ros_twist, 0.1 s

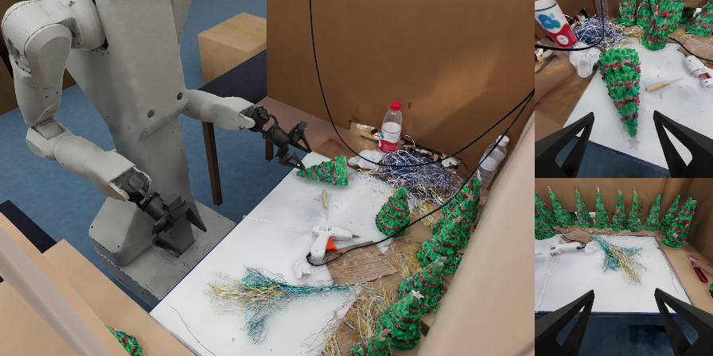R 443 -244 112, 92 1 -39, 1 -100 1, 90. L 499 244 78, 78 23 -58, 27 -96 -1, 89. Base. Camera 960 -625 930, -42 59 -70, 82 58 0

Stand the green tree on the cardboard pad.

right_twist: {linear: {x: 0.000, y: 0.000, z: 0.000}, angular: {x: 0.00, y: 0.00, z: 0.00}}
right_gripper: {position: 0.089}
left_twist: {linear: {x: 0.071, y: -0.013, z: -0.070}, angular: {x: -0.20, y: -0.03, z: 0.11}}
left_gripper: {position: 0.089}
cmd_vel: {linear: {x: 0.000, y: 0.000}, angular: {z: 0.00}}
